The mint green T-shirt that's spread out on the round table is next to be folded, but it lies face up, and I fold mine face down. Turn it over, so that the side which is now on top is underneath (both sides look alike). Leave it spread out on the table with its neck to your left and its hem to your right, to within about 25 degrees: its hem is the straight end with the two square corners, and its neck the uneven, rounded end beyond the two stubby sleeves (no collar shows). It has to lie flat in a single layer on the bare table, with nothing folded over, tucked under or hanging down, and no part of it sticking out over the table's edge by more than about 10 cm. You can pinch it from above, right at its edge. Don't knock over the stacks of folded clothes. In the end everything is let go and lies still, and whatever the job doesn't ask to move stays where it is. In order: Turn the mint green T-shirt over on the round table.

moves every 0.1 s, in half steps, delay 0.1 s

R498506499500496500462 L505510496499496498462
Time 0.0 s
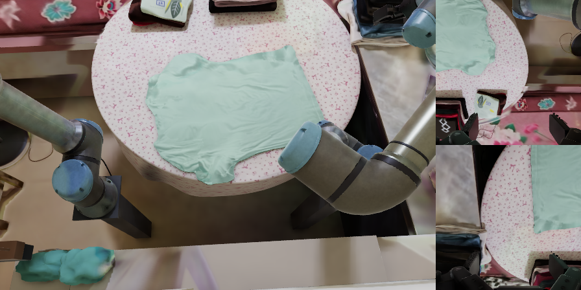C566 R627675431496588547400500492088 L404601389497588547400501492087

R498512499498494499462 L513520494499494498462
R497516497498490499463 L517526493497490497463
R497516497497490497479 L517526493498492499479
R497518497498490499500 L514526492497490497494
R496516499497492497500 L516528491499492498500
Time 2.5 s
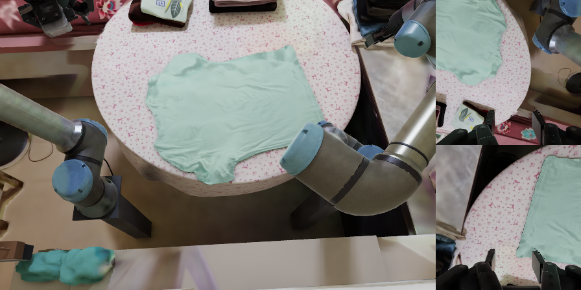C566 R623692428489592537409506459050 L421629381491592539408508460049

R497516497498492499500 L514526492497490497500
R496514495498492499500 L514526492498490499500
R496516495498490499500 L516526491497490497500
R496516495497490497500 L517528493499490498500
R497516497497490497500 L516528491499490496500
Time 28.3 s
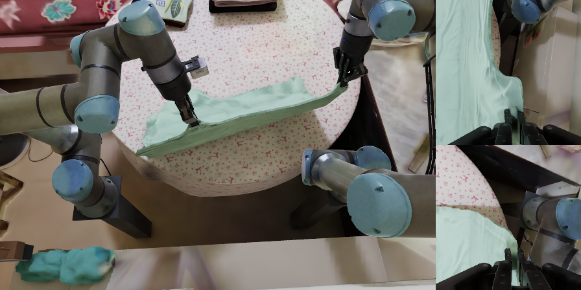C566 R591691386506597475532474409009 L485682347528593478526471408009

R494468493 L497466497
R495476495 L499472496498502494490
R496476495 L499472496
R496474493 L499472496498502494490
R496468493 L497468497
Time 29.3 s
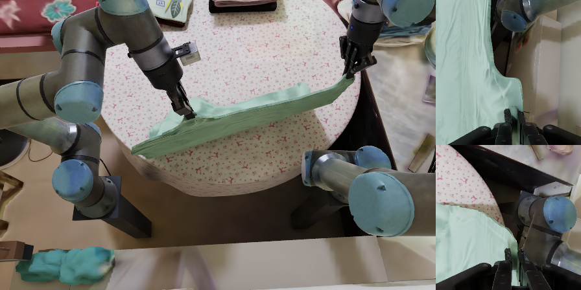C566 R590678383506597477531476408009 L483670346533591475522467408009

R496474493 L499472496498500494490
R496470493 L498468494498502492490
R496470493 L498468494
R495470491 L498470494498502494490
R495470491 L496468495
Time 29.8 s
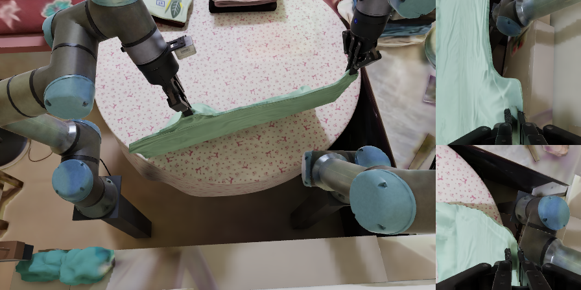C566 R589670381506597477531476408009 L482664345536590474520465408009

R496476493 L498474494498502494490
R496476493500502500491 L498474494498502494490
R496474493 L498474494498502494490
R495470491 L498468494500502494490
R495470491 L498468494500502494490
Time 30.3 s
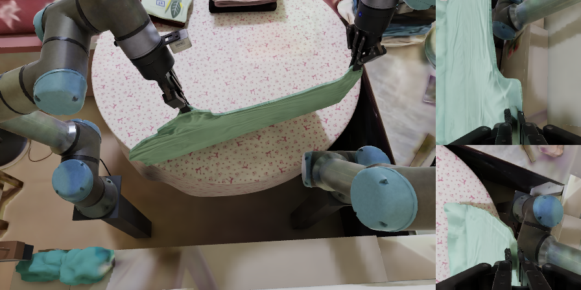C566 R589664380506597477530476408009 L482658343539588473518464409009

R495470491 L498470494500502492490
R495470491 L498470494498502494490
R498476492 L498474494
R498476492 L498474494499502496490
R498476492502500499491 L498474494498500494490
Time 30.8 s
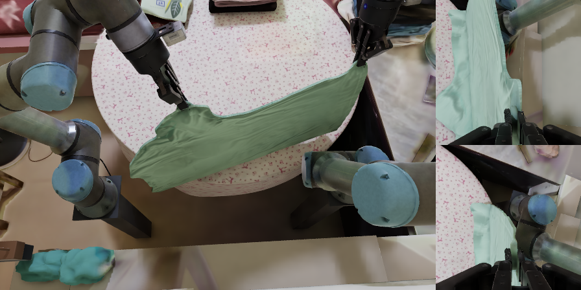C566 R588658378506597477530476408009 L481653342541586471516462409009

R497470490 L498470492498502492490
R497470490 L498468494498502494490
R497470490 L498468492500502494490
R497472490 L498468494500502494490
R498476492 L498476494
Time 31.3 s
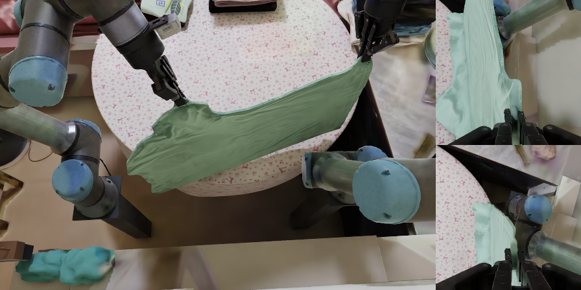C566 R588650376507597478530477407009 L480646341544585470513461409009

R498476492500502500491 L500474494498502494490
R497474490 L500474492
R497470488 L500470492498502494490
R497470490502500499491 L498470492
R497472490 L498472492498502494490
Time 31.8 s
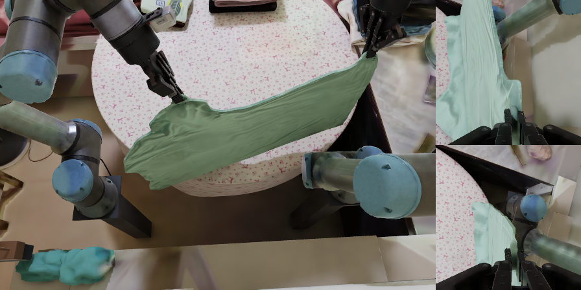C566 R588644373507597479529477407009 L480641339547583469511460409009

R497472490 L497468490498502494490
R498478492 L500476492
R498476492502502501491 L500474494501502496490
R499474490 L500474492501502496490
R499470488 L500470492
